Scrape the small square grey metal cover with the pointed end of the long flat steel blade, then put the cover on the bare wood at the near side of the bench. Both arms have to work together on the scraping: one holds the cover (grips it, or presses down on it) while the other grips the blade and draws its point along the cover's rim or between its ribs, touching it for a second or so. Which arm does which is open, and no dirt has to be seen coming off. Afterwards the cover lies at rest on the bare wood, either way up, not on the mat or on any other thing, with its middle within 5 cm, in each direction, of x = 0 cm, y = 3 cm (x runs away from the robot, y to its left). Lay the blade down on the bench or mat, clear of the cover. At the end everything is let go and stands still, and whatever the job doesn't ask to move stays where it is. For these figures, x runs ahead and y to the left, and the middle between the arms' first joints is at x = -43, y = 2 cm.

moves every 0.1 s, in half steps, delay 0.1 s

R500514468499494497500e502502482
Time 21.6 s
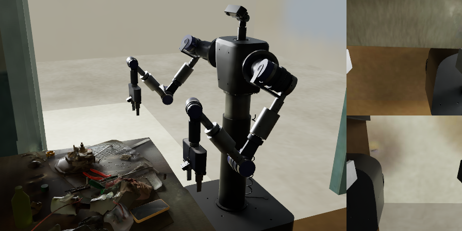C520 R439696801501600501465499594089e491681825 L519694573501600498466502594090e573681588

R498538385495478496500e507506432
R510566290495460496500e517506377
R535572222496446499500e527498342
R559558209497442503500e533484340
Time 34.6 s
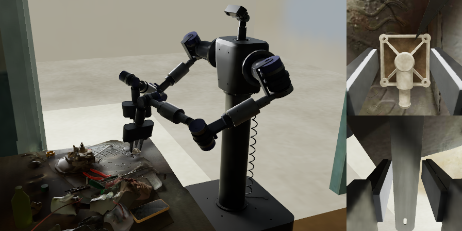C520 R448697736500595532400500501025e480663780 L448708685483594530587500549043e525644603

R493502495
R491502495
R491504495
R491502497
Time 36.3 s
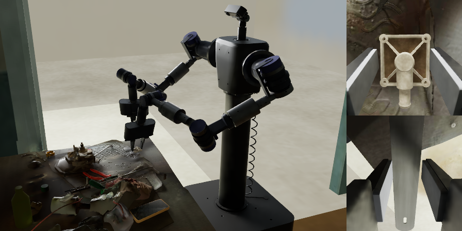C520 R445696737502596528401499510025e480663780 L451707686483594530587500549043e526645601

R504516489493518502490 L527502503
R504516489493518502490 L527502503
R504518489493518502490 L527502503
R504520489495518502490 L527502503
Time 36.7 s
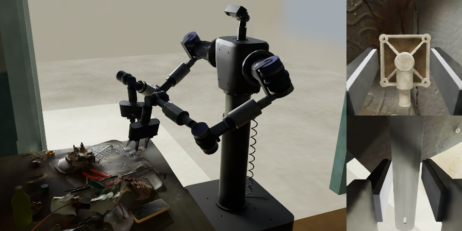C520 R446700734504597523403499524025e483665780 L457707687483594530587500549043e528647599

R503520491495518502490 L527502503
R503518491493518502490 L527502503
R503518491493518502490 L526502505
R503520491493518502490 L526502505
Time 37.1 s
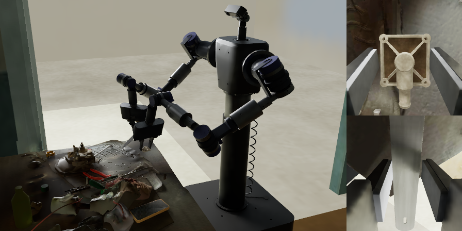C520 R447704732505598518407498538025e486667780 L462707688483594530587500549043e530649598

R503520491493518502490 L527504503
R503520492495518502490 L527504503
R503520492495518502490 L527506503
R503520492493518502490 L525508502
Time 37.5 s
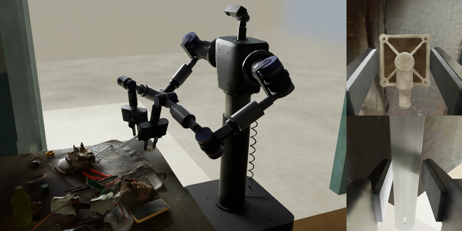C520 R447708730506599513414498550025e490670780 L468707689483594530587500549043e532652596

R502520494493518502490 L522514503
R502520494495518502490 L520518503
R502520494496514501490 L515524501
R501520496498508499490 L506526500
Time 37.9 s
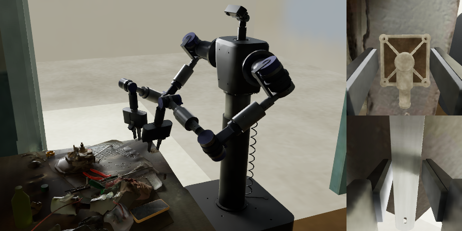C520 R447712729506600508421500561025e494672781 L472711689483594530587500549043e534654596

R501522498 L504528501
R500522500 L503526499
R500516500 L501520498
R500510500 L500512500
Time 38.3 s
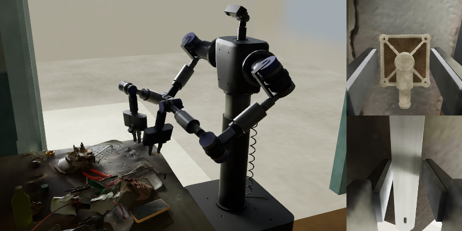C520 R447716729506600507422500562025e495673782 L473716689483594530587500550043e536656596

R500506500 L500508500
R500506500 L500506500
R500504500499500502520 L500504500500502500515
R502500501500500500520 L500502500500502500515
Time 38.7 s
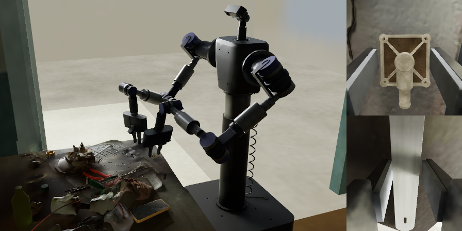C520 R448717729506600507422500562031e496674782 L472717689483594530587500549047e536656596

R502500501500500500512 L502500501500500500510
hold
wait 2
R500488500 L500488500
R501476498 L500476500
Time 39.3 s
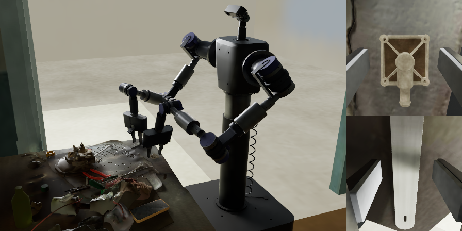C520 R448717729506600507422500562044e496674782 L473717689483594530587500549058e536656595

R500472500500500500515 L500472500500500500510
R498472499500500500515 L498472499500500500510
R498474499500500500519 L498474499500500500514
R500474500500500500515 L500472500500500500511
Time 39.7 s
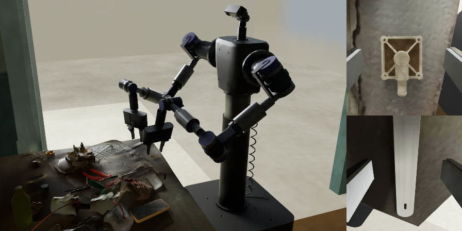C520 R448711729506600508422500562070e494672781 L473712689484594530588500548076e535655595

R500472500500500500519 L500472500500500500514
R500472500500500500515 L500472500500498500511
R500484500 L500482500
R500496500 L498494499
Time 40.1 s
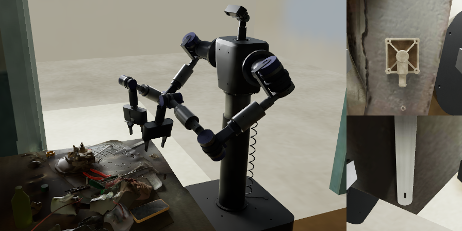C520 R448706729506600508422500562089e493671779 L473707689483594530587500549090e533653595

R501500498
hold
hold
hold
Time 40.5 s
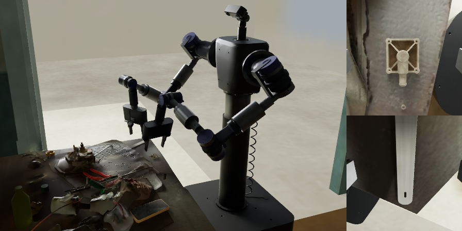C520 R448706729506600508422500562089e493671779 L473707689483594530587500549090e533653595

hold
hold
hold
hold
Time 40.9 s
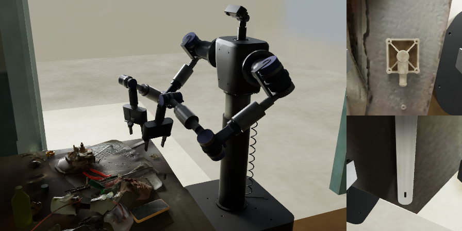C520 R448706729506600508422500562089e493671779 L473707689483594530587500549090e533653595

hold
hold
hold
hold
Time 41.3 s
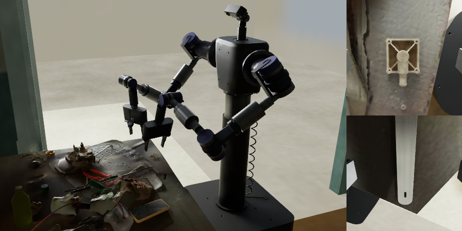C520 R448706729506600508422500562089e493671779 L473707689483594530587500549090e533653595

done
